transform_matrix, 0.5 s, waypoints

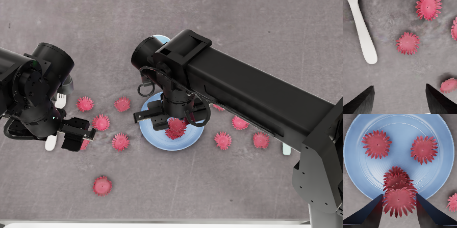R 277 -21 66, -1 -1 -100, 26 -97 1, 36. L 226 212 94, -1 0 -100, -25 -97 0, 57. Camera -5 6 730, 42 -2 -91, 0 -100 2
right matrix: 0.965 0.262 -0.012 0.277 0.262 -0.965 -0.010 -0.021 -0.014 0.007 -1.000 0.066; gripper: 0.036
left matrix: 0.968 -0.251 -0.010 0.226 -0.251 -0.968 0.000 0.212 -0.009 0.002 -1.000 0.094; gripper: 0.057

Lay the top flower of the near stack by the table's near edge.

right matrix: 0.964 0.266 -0.010 0.277 0.265 -0.964 -0.004 -0.021 -0.011 0.001 -1.000 0.090; gripper: 0.031
left matrix: 0.967 -0.253 -0.010 0.226 -0.253 -0.967 -0.006 0.212 -0.008 0.008 -1.000 0.093; gripper: 0.058
